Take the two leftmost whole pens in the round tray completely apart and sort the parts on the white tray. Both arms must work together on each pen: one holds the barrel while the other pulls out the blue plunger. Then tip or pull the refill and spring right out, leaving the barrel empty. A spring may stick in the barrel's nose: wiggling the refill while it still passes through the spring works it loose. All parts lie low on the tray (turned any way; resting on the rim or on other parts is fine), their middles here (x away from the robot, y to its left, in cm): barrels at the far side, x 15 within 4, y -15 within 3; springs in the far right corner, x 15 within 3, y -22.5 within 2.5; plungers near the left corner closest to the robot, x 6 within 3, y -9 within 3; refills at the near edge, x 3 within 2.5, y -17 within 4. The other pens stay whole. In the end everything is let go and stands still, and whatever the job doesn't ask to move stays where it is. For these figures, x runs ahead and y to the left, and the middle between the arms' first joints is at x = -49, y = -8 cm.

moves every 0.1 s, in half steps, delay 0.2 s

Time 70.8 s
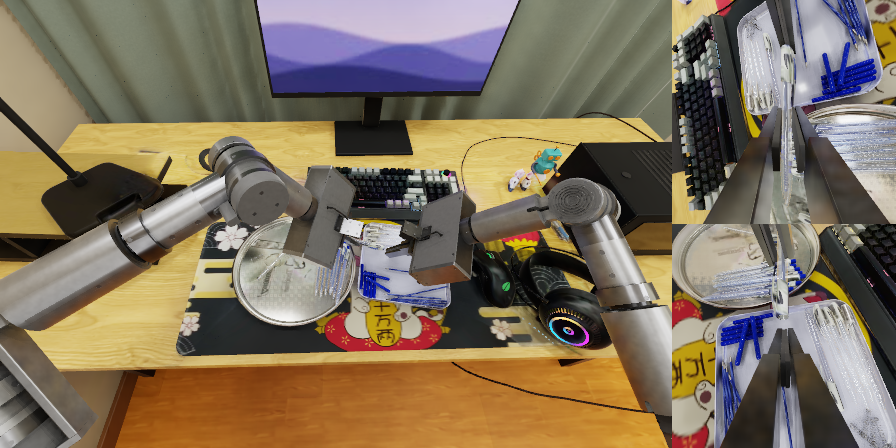C554 R522633326439577521532499595000e592600238 L505629331546586519469536412007e412576264

L513474495512502526500
L512476498512500528500
L512476498510500529500e571486500
L510484498505502515500e550500494
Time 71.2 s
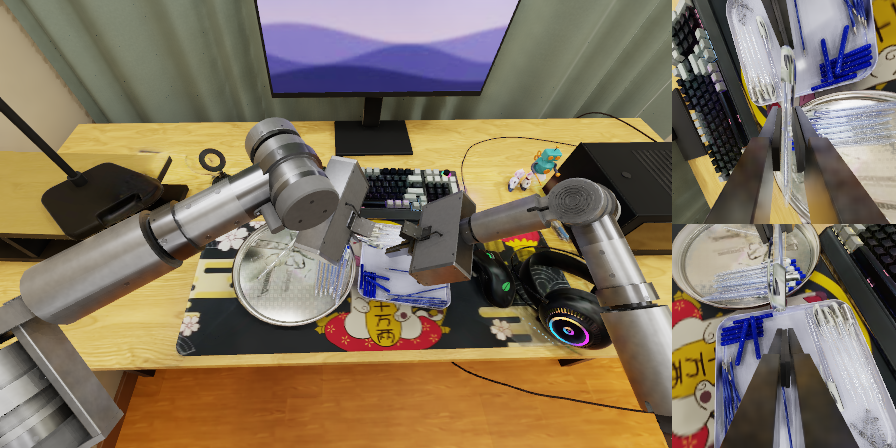C554 R522633326439577521532499595000e592600238 L507624330528592526461536415007e421572266

L517494494
hold
hold
hold
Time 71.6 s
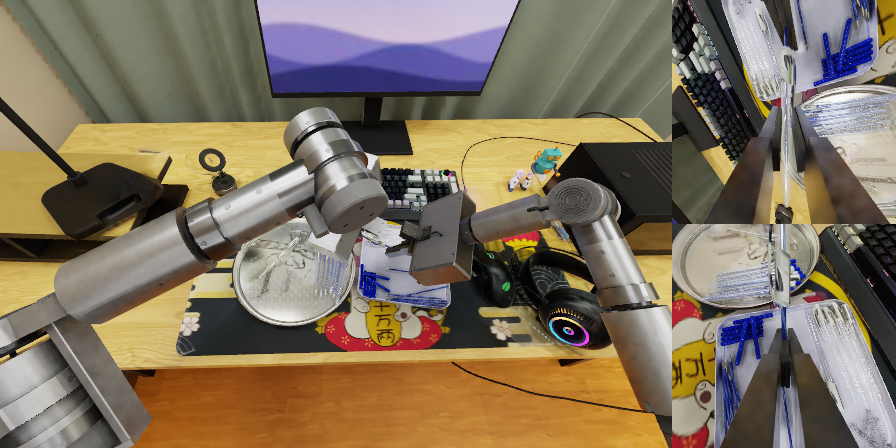C554 R522633326439577521532499595000e592600238 L508621330521593529458535416007e427571266

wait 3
L498510500495500487500
L494516501493500475500
L488518502492498481500
L492518502492500481500
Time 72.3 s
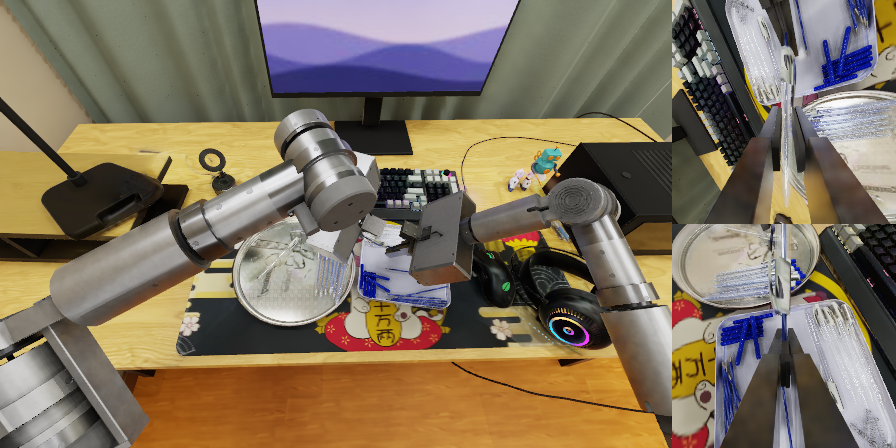C554 R522633326439577521532499595000e592600238 L508623331530592526461537415007e424574265

L495516503494500479500e476534481
L492518502492498481500e478532482
L498514498493498487500
R500500500500500500515 L496506501
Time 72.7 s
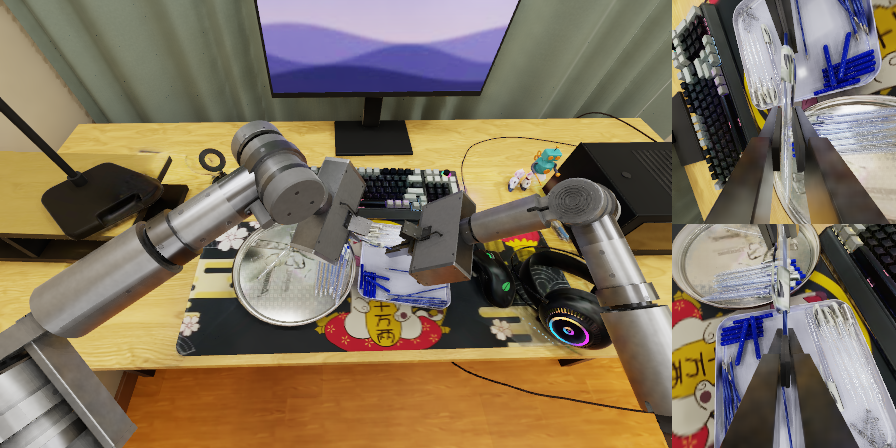C554 R522633326439577521532499595000e592600238 L507626331544588521467537413007e419579262

R500500500500500500515e509500502
R500500500500500500505e509500502
hold
hold
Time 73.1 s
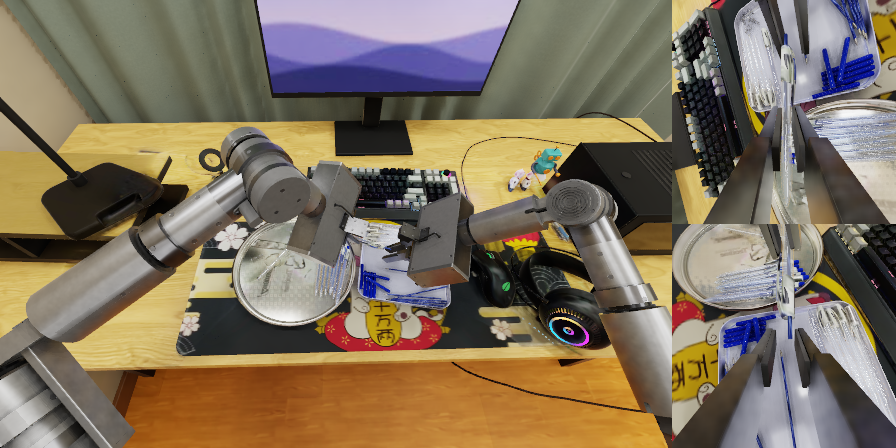C554 R521634325439577520532500595015e592600238 L507627331545587520468537413007e418581261

hold
R496496499496500493500
R494492499492500483500
R493488504494498481500
R491488504498498488500
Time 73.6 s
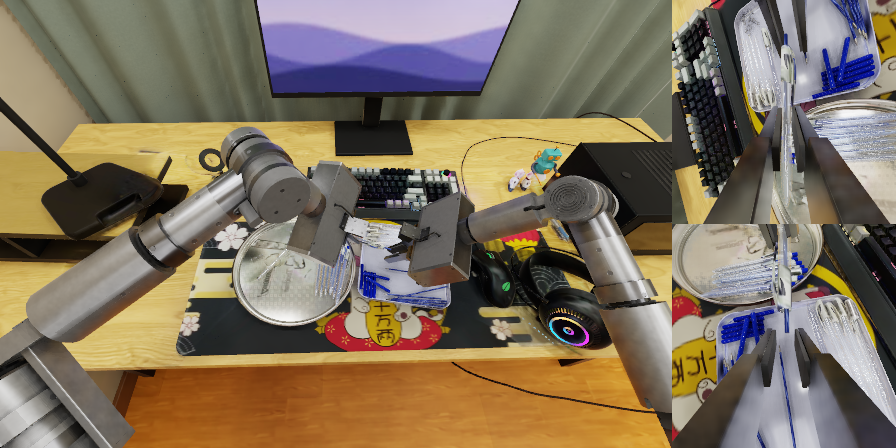C554 R522634325445581518533501595015e592598240 L507627331545587520468537413007e418581261

R509482504 L516490499
R531478500 L531480500
R523488501 L522484499
R507498503 L508494500
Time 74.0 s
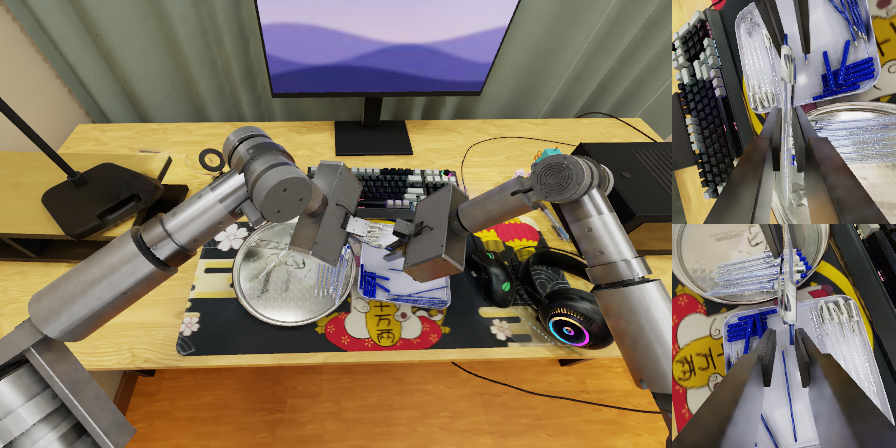C554 R523631325449585516531501595015e590594244 L510625331546587520468537413007e419580261

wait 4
R500500502
R503500504500500498500
R503500504500500498485
R500498502500500498485
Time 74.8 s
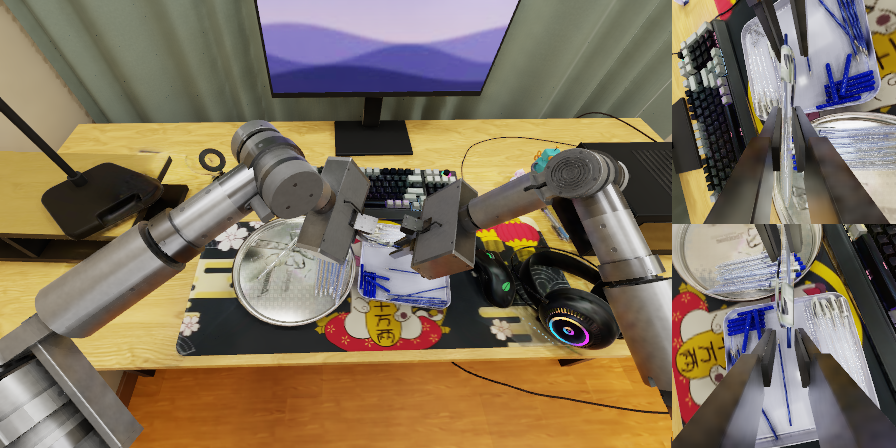C554 R524630325449584517531500595015e592594244 L511625331546587520468537413007e421579262

hold
hold
hold
R498500500504500511500 L502492500504500511500
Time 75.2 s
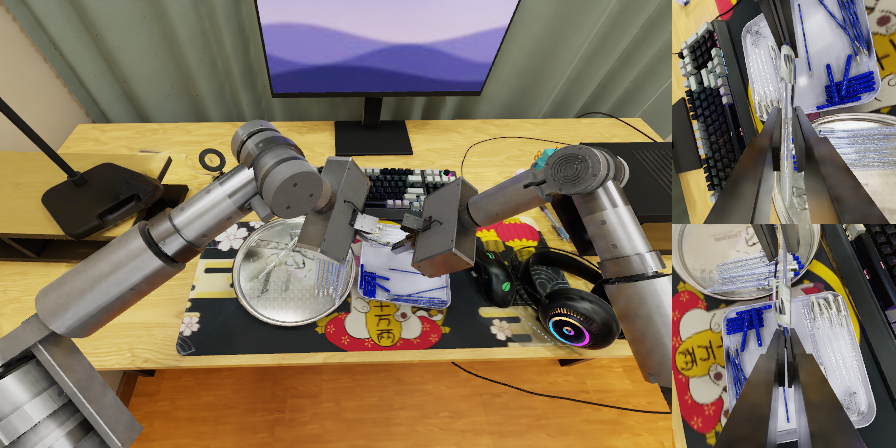C554 R525630326450585516531500595001e592595244 L511625331546587520468537413007e422578262

R498500500507500525500 L504486497509500523500
R502504498508500527500 L511480496510502527500
R502504498507500525500 L512480498510502527500
R502504498507500525500 L514478497509502525500
R502504498507502525500 L514480497509502523500
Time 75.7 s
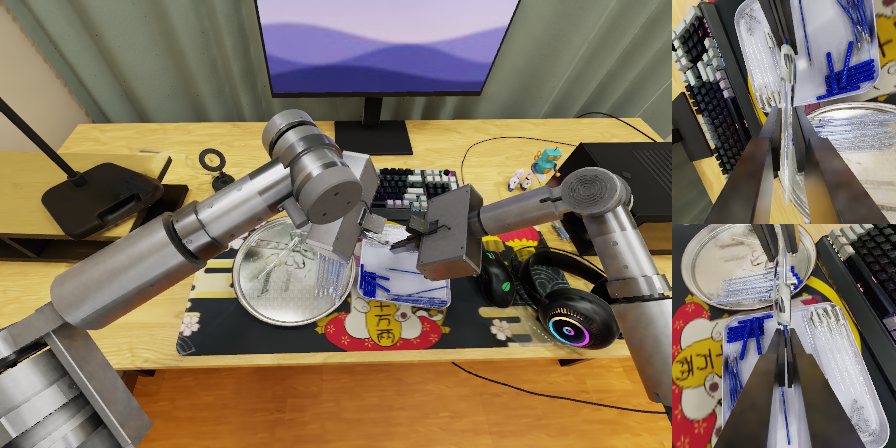C554 R524630326435573521531501595001e595600238 L511622331528592526461536415007e428573264

R502506498503502516500 L512488498507502515500
R501498496503500516500 L512478498508500517500e546484495
R500482498509500525500 L509468496507500523500e562474495
R502480500508500527500 L521462492507502525500
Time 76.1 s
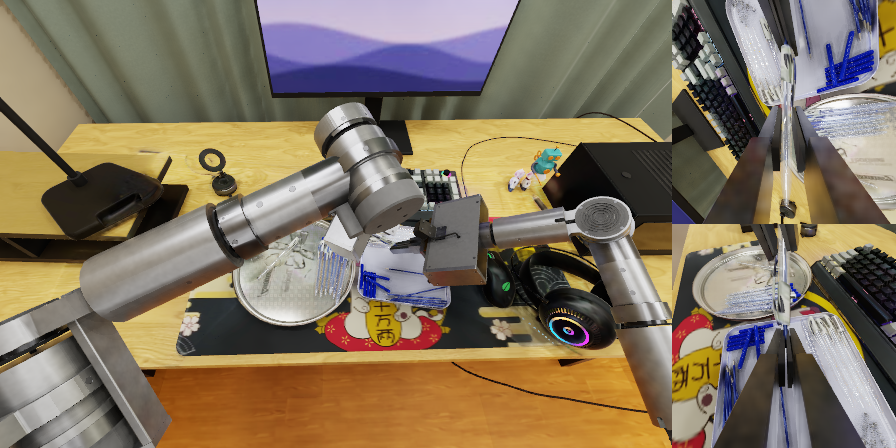C554 R523628326424561525531501595001e596605232 L512618330513594532456534417008e437566266

R502482498507500525500 L519462494510502527500
R502492498505500513500 L516476497507500513500
L510490498
hold
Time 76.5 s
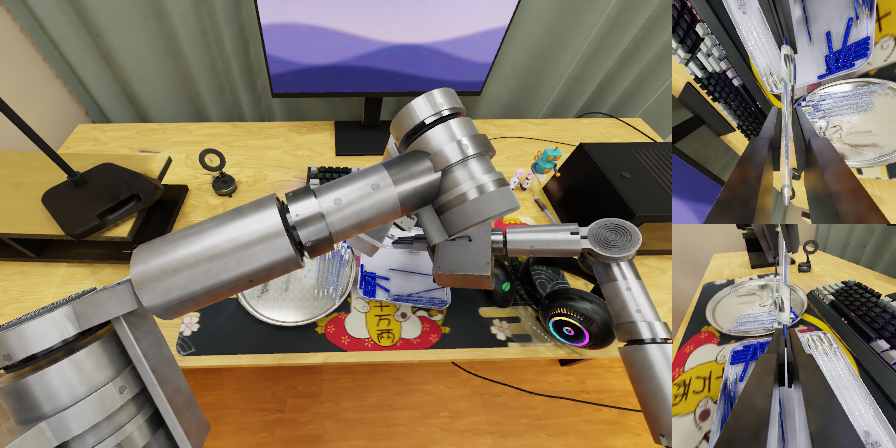C554 R524624326415545528531500595001e597608228 L514612330498593537450531419008e447560265

hold
L481488508
L464478515
L476486511
L493496504e502506498
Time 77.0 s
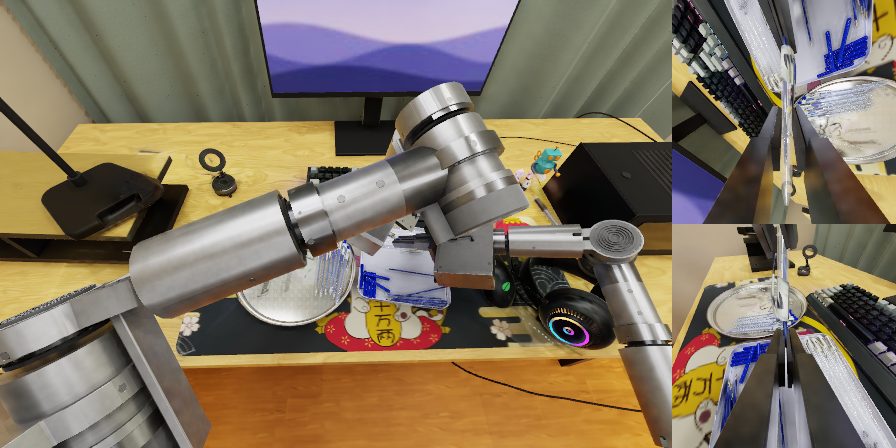C554 R524624326415545528531500595001e597608228 L512610330498593536450531419008e447560265

Le505508495
hold
hold
hold
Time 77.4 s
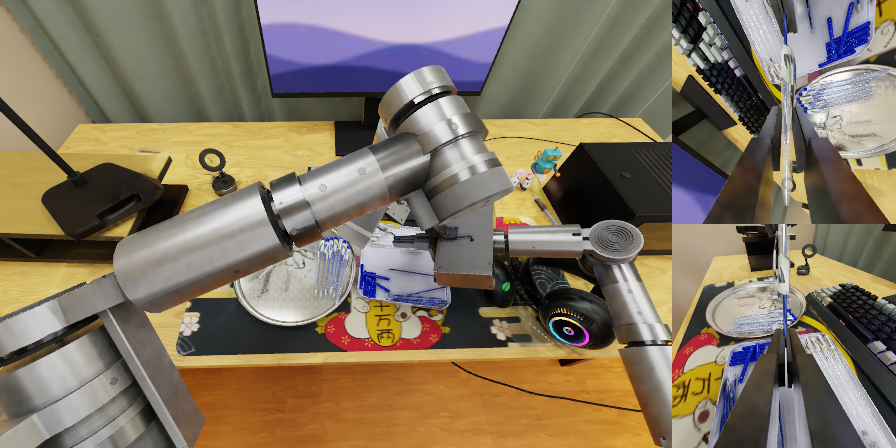C554 R524624326415545528532500595001e597608228 L510609331498593537450531419008e445560266

L477480509
L452462516
L441456522
L441456522
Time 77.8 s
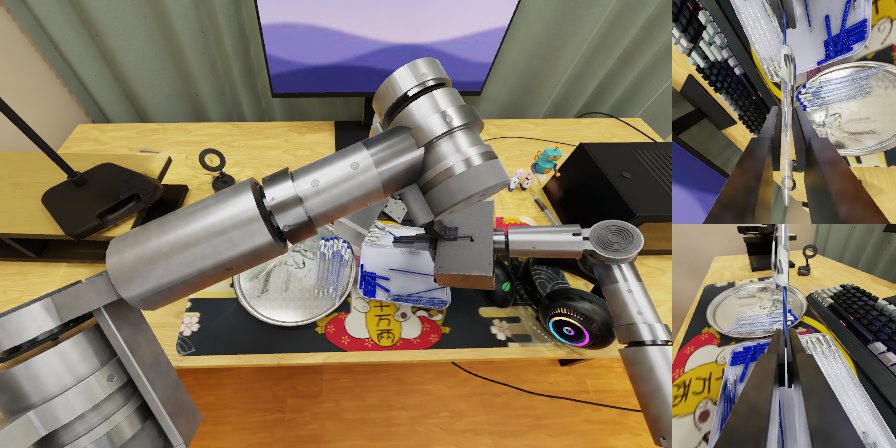C554 R524624326415545528531499595001e597608228 L506605332498593536450531419008e442559267

L443456522
L443456522e471492508
L466474515e486498503
L493494504
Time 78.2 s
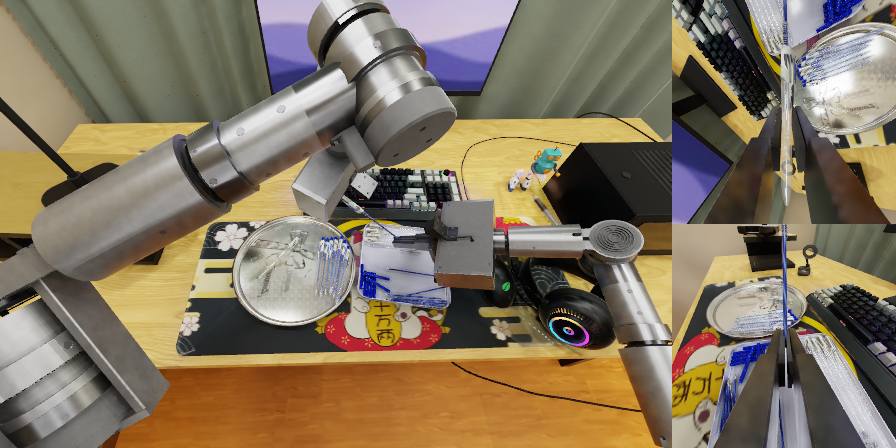C554 R524624326415545528531499595001e597608228 L494596336498593536450530419008e435557270

hold
hold
hold
hold
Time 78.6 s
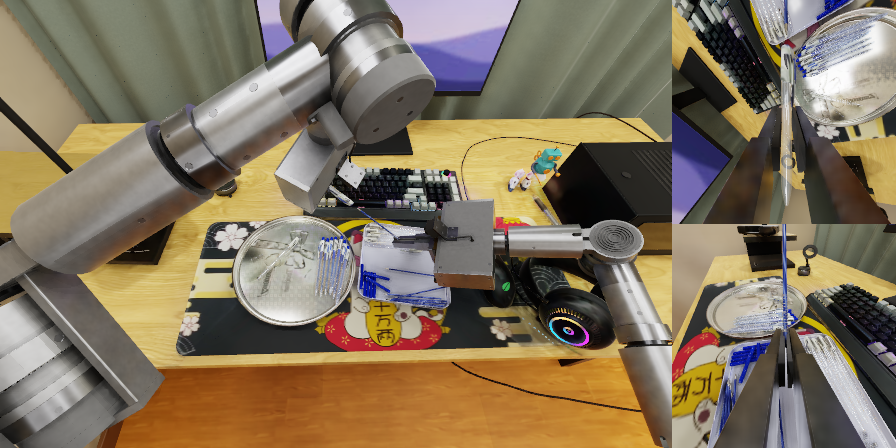C554 R524624326415545528531499595001e597608228 L493595337498593536450531419008e434557270

R510502500497502495500 L507508503500500498500
R522506498494506489500 L515516505499498494500
R528504496494506489500 L517520505498498492500
R528504496494504489500 L519522502498498492500
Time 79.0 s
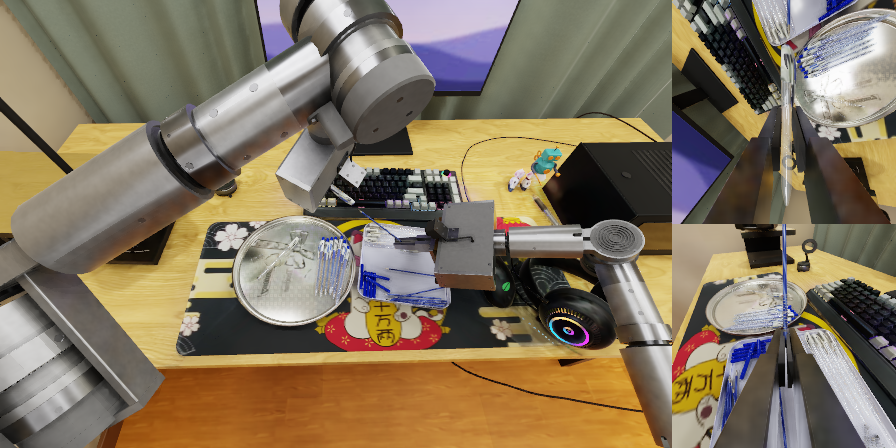C554 R526625326418549529533501594001e597608228 L494596338500593536451532419008e434557270

R526504499495504487500 L517522503498496492500
R526506499495506487500 L517522503498498492500
R528504496496506489500 L517522503498498492500
R528504496496504489500 L517522503498498492500
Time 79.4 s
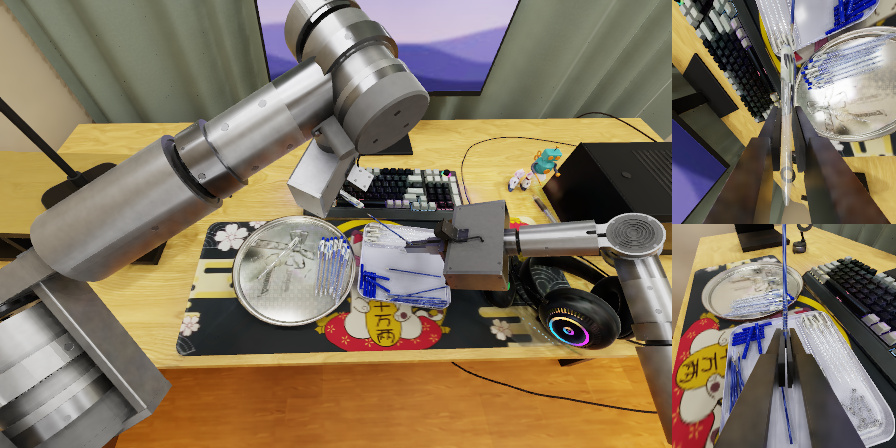C554 R531627325424558529537503593001e600608229 L498601338505593536455534418008e435560269

R526504499493504487500 L517522503498498492500
R526504499493504487500 L518520500498496492500
R526502499496504489500 L518520500498496492500
R528504498496506489500 L519522502498498492500e494502501
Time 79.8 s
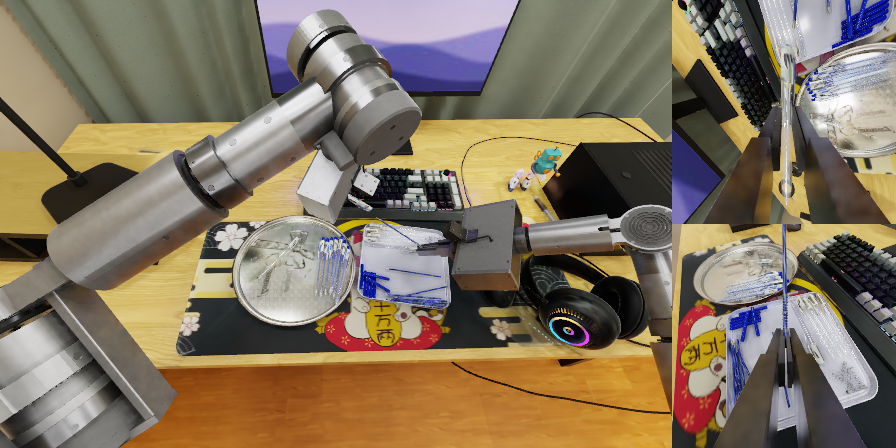C554 R537628324431566528541504591001e602608230 L502605339510593535459536416008e435562268

R528504498494506489500 L517522503498498492500e492500502
R526502497494504489500 L511520506499498494500
R526502499495504487500 L515522503498498492500
R526504499495506487500 L516522501498498492500
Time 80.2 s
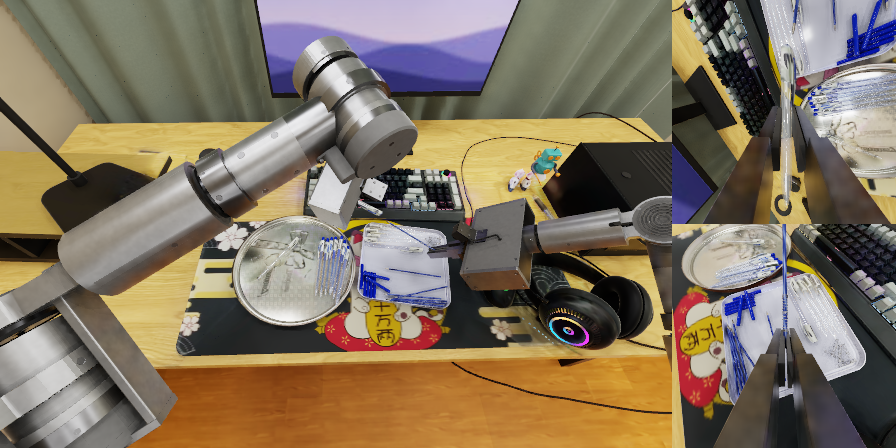C554 R543629323438573527545505589001e604607232 L506609340515593534462538415008e435564267

R528504498496506489500 L516522501498498492500
R528504496494504489500 L516522501498496492500
R528504496493504487500 L518522500498496492500
R526502499495504487500 L518522500498498492500e498502500
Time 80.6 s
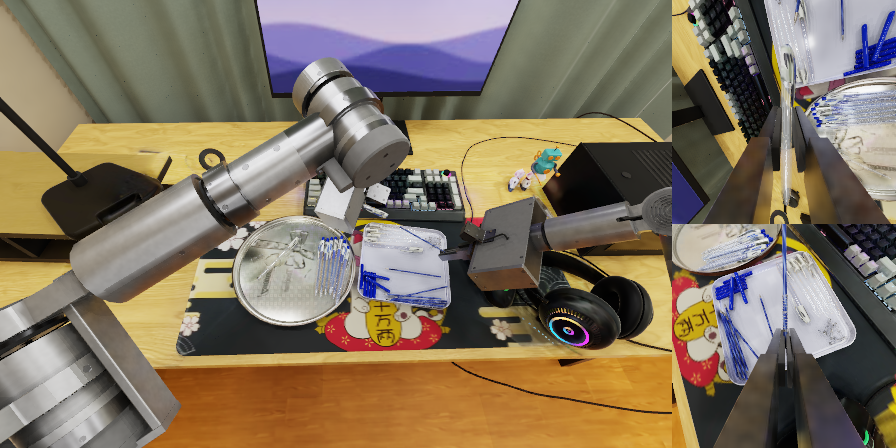C554 R549630322446580525549505587001e606605234 L509614341520592534467539414008e435566266

R526502499496506489500 L518522500498498492500e494502501
R526502499494506489500 L513520503499498494500
R526504497493504487500 L515522501499498494500
R526502499495504487500 L516522501498498492500
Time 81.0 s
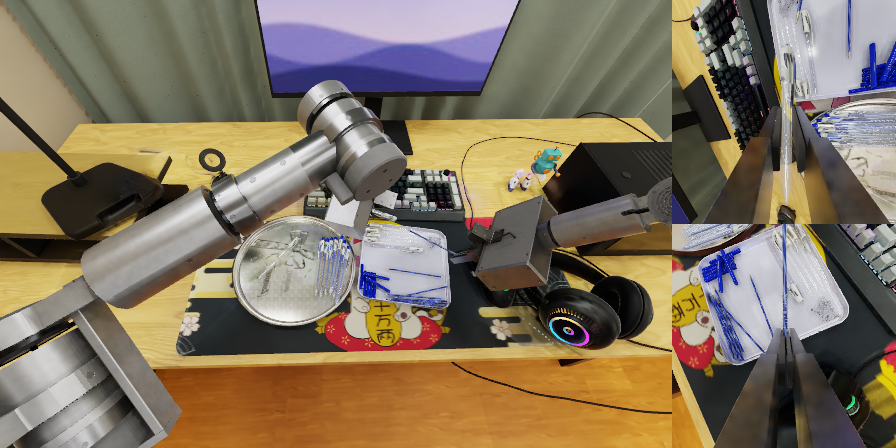C554 R554631321455586524552504585001e607604236 L513618341525591534471540413008e435568266

R526502499496504489500 L516522499498498492500
R526504499494506489500 L516522499498496492500
R526504497493506487500 L518524498498496492500
R526502497493504487500 L518524498498498492500
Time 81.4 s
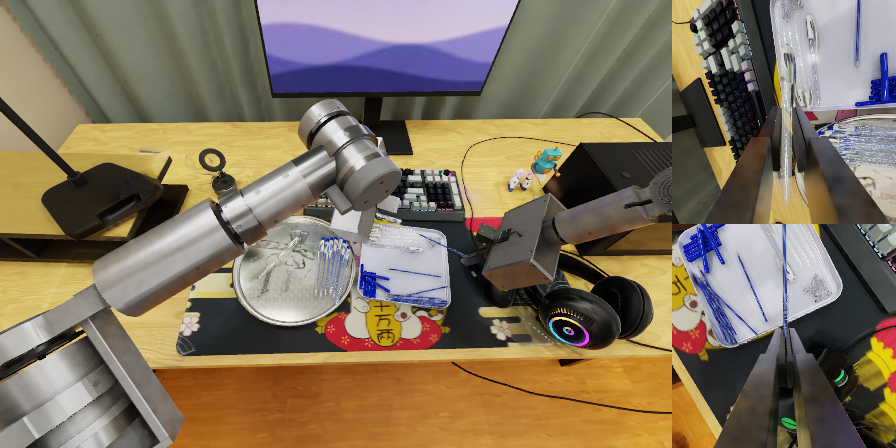C554 R560632320464591521556503583001e608602239 L517622342529589534475541412008e435570264

R526502499494504489500 L516522499498498492500e498506498
R526502499496504489500 L516522499498498492500e498504498
R528504498496506489500 L515522501499498494500
R528504498494506489500 L514524499498496492500
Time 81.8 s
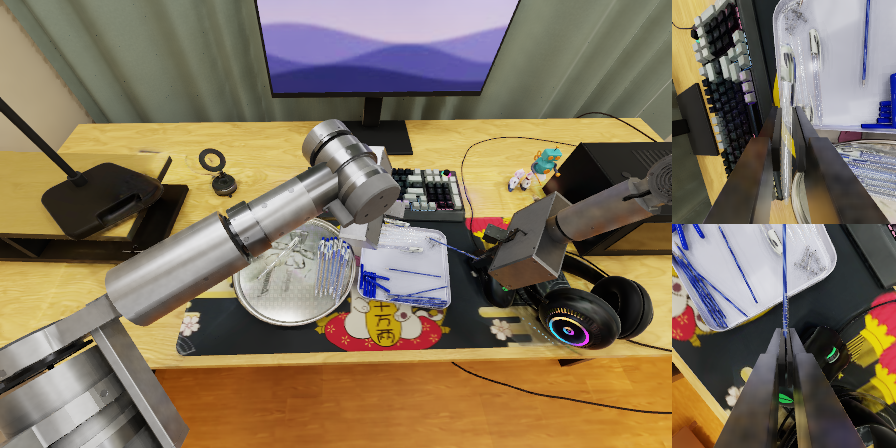C554 R566633320473595518559502581001e609600241 L521627342534588534479542412008e436573263

R526504497493504487500 L516522497498498492500
R526502497493504487500 L517522494498498492500
R513494502494502483500 L516522497498498492500
R499486506494498481500 L515524495498498492500
